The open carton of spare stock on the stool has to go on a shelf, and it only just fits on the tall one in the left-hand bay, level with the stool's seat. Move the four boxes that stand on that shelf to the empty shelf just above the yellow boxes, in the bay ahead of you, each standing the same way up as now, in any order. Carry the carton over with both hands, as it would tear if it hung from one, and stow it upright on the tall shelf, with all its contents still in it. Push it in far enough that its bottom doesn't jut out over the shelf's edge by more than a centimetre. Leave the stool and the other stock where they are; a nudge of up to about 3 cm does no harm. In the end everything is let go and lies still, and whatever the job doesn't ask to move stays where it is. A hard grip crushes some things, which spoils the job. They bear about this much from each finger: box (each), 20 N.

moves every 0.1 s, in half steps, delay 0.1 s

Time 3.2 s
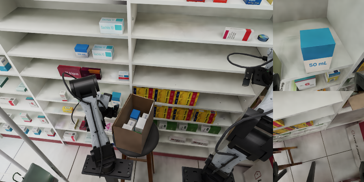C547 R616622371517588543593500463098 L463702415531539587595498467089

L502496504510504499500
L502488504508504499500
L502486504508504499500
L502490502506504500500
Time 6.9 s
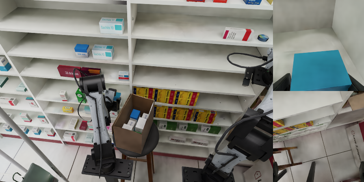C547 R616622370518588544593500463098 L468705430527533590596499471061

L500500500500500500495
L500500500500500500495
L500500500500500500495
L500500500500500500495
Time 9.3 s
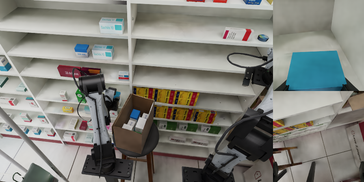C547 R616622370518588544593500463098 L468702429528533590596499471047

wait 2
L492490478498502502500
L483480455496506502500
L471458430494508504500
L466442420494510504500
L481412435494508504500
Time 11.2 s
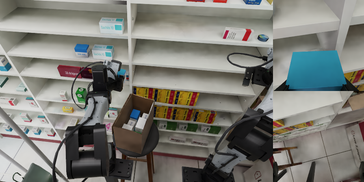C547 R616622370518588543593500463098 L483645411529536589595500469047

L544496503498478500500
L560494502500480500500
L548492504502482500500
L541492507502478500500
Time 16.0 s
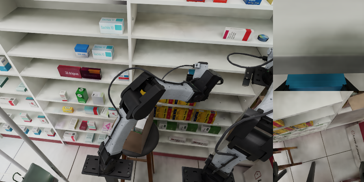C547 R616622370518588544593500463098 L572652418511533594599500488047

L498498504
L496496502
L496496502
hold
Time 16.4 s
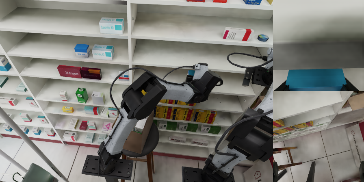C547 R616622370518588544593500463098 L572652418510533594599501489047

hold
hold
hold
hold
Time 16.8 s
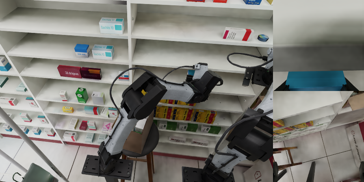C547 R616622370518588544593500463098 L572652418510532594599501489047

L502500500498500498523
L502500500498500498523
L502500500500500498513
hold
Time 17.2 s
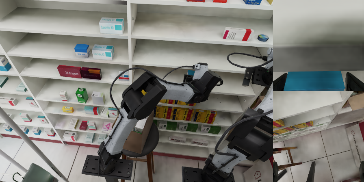C547 R616622370518588544593500463098 L572652418510532594599501490069

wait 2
L499496480
L497494460
L489492433496500500500
L483486409492502503500
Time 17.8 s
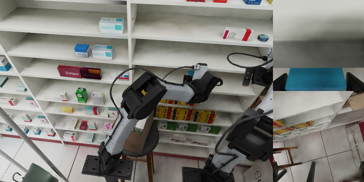C547 R616622370518588544593500463098 L571654417508533594600501491069

L484476421494502500500
L456468443496500498500
L425480463494498498500
L403492469492498503500
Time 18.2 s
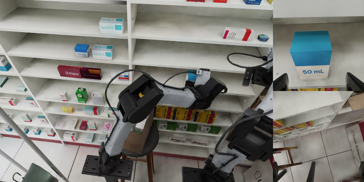C547 R616622370518588544593500463098 L570652407511536593599501488069

L401490483494498500507
L403488493496500498507
L406494501
L432494499498506496500
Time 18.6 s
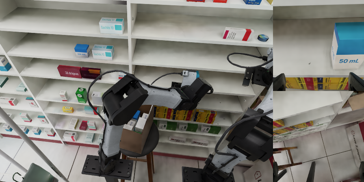C547 R616622370518588544593500463098 L551653405506539592600503493076

L438492501500508496500
L438490499500510496500
L422492500500510496500
L440488500502508496500
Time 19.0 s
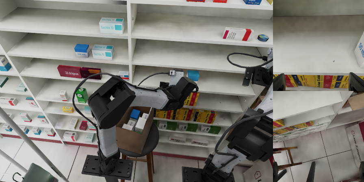C547 R616621370518588544593500463098 L540654407505540592600502493076

L442488500502510496508
L442492500502512498508
L424498500500510498500
L442492498500510498500
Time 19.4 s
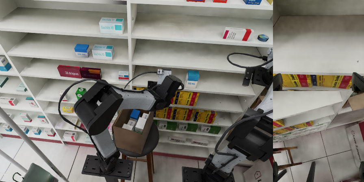C547 R616621370518588544593500463098 L525654409504540591600502494083

L448492498502512498500
L446496498500514498500
L428502499500512498500
L446496498500512498500
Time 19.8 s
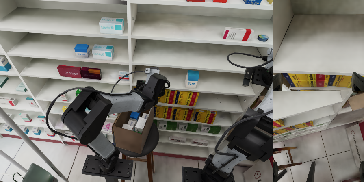C547 R616621370518588544593500463098 L513655410504541591600501495083

L452496496502514498507
L450500496502516500507
L432504497500514500500
L452498496502514500500
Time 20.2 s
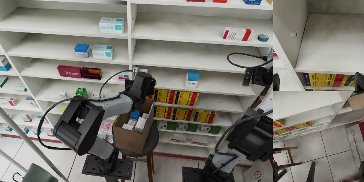C547 R616621370518588544593500463098 L502655411503542591600501496090

L458496497502516498500
L456502495502518500500
L436506499502516500500
L456502495504516500500
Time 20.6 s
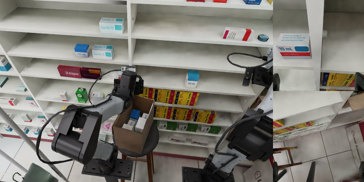C547 R616621370518588544593500463098 L487656413502544590600500498090

L464504497504518500507
L464510497506520500507
L446516500506518500500
L464512499508518499500
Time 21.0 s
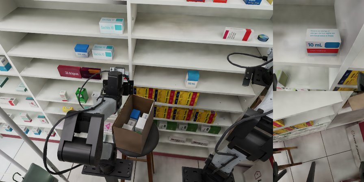C547 R616621370518588544593500463098 L475659414501545590600500499097

L476520500510520499500
L476532502510520499500
L460542503510518499500
L474526502512518501500
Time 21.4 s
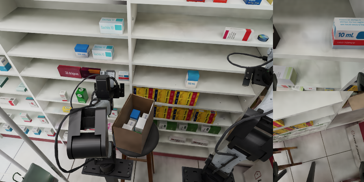C547 R616621370518588544593500463098 L466665414503545589600499498097

L484524503516520501500
L488528505520520503500
L478544506518516503500
L486530503518516503500
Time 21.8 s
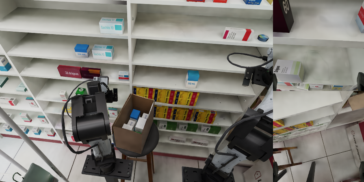C547 R616621370518588544593500463098 L457678414504546589600497497097

L488518507524516504500
L485516509526516504500
L477534508524514504500
L486522505522514504500
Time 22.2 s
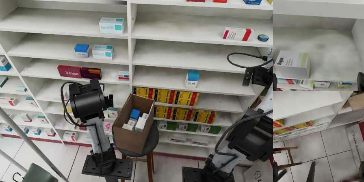C547 R616621370518588544593500463098 L452686415505544590600496496097

L486512507525516506500
L483506511527516508500
L477514512523514508500
L481512511521514509500
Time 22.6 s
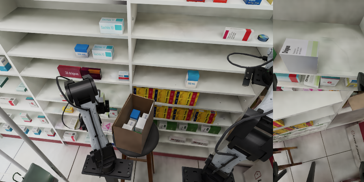C547 R616621370518588544593500463098 L446696415506541591600495496097

L495492510521516509500
L499488508519514507500
L502490506515514507500
L500498504510512505500
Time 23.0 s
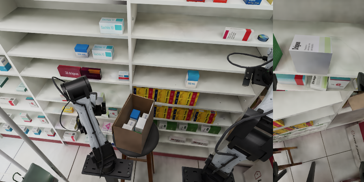C547 R616621370518588544593500463098 L441700417506537593600497495097

L502500502508512503500
L504500500508512503500
L508500497506512504500
L508502497506512504500
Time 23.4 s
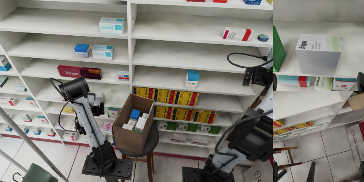C547 R616621370518588544593500463098 L438702417506535593600498495097

L508500497506512502500
L510498497506512502500
L514494497504510502500
L518492497504510502500
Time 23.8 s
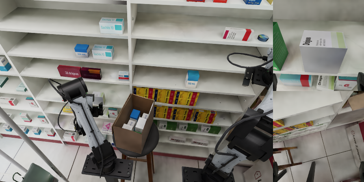C547 R616621370518588544593500463098 L436704418506535594600498494097

L518492497504510502500
L518492497504510502500
L520490497504510502500
L518492497504510502500
L514496495502508502500
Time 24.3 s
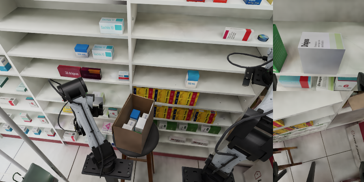C547 R616621370518588544593500463098 L438703418508533594600498492097

L510498497
L504498498
hold
hold
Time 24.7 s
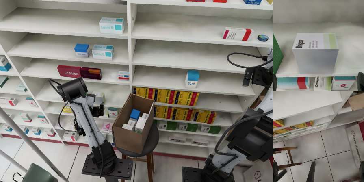C547 R616621370518588544593500463098 L439703417511533594599499489097

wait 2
L497508518504500500500
L495516536508502497500
L498520558510504497500
L505518562508502495500
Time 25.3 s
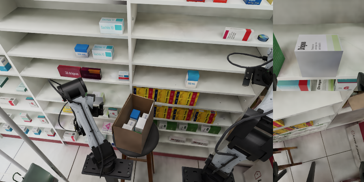C547 R616621370518588544593500463098 L437704420511531595599500489097

L511506547506502496500
L507504540504498496495
L500508534500496496495
L498512534500494496500
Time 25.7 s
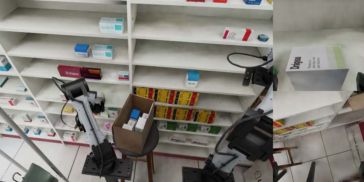C547 R616621370518588544593500463098 L439704428514526596599501486092

L502514530498496496500
L503520520496496494500
L501520510494494494495
L500520504494494494495
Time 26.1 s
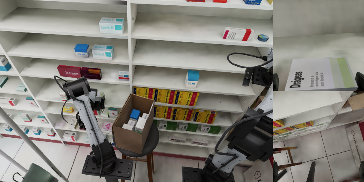C547 R616621370518588544593500463098 L439704432514524596599502485090

L500520502494494494495
L500520502494496494495
L500520502494496494495
L500516502494496496495
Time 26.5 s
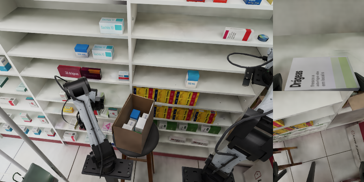C547 R616621370518588544593500463098 L439705432513525596599501486083

L500508502496498498495
L500504502498498498495
L498500502500500500495
L498500502500500500495
